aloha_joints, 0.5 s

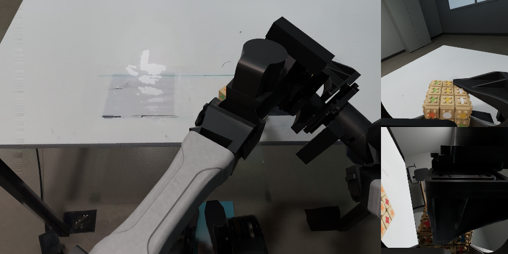R joints -2 112 68 61 -42 -68, 561 -189 189, 74 64 23, -5 -28 96, 62. L joints -35 130 130 -10 6 14, 540 -140 196, 74 -65 -16, -67 -71 -22, 61. Camera 110 48 629, 59 0 -81, -2 -100 -1
[-0.619, 2.264, 2.264, -0.168, 0.101, 0.249, 0.83, -0.033, 1.949, 1.189, 1.066, -0.725, -1.185, 0.84]

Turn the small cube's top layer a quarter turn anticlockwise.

[-0.548, 2.274, 2.253, -0.145, 0.198, -0.607, 0.69, -0.033, 1.951, 1.189, 1.070, -0.725, -1.178, 0.29]
